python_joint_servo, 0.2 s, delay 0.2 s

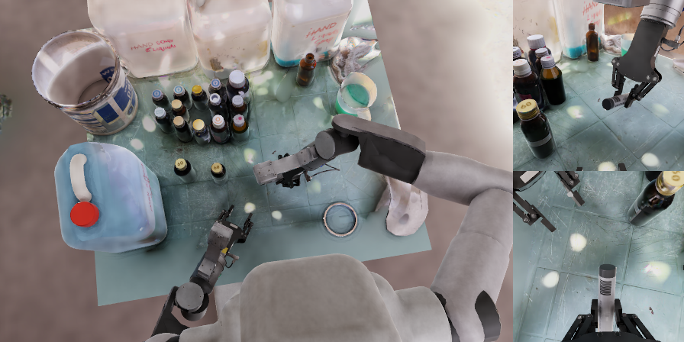R joints 56 45 -79 -105 14 39 53, 340 -32 72, -2 42 -91, 99 16 5, 19. L joints 51 26 14 -126 -1 8 -8, 260 85 64, 72 -50 -47, -57 -82 0, 45. Camera 121 63 1099, 23 -4 -97, -16 -99 0
right.servo_j([0.969, 0.780, -1.375, -1.838, 0.244, 0.673, 0.927])
right.gripper.move(0.019)
left.servo_j([0.889, 0.459, 0.238, -2.200, -0.023, 0.137, -0.148])
left.gripper.move(0.045)

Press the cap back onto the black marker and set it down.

right.servo_j([1.154, 0.498, -1.627, -1.715, 0.017, 0.956, 1.119])
right.gripper.move(0.000)
